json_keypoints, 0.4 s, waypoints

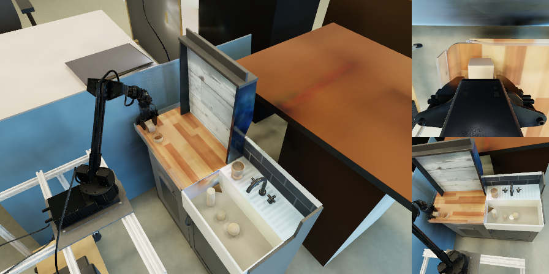R 269 280 115, 1 0 -100, 100 5 1, 44. Camera 11 -582 963, 37 58 -73, 85 -53 0
{"arm": {"points": [268.5, 280.5, 235.0, 237.6, 278.3, 114.8, 301.2, 281.5, 115.3]}}

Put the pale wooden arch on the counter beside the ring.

{"arm": {"points": [266.4, 275.2, 281.8, 235.1, 272.5, 161.6, 299.1, 275.7, 161.9]}}
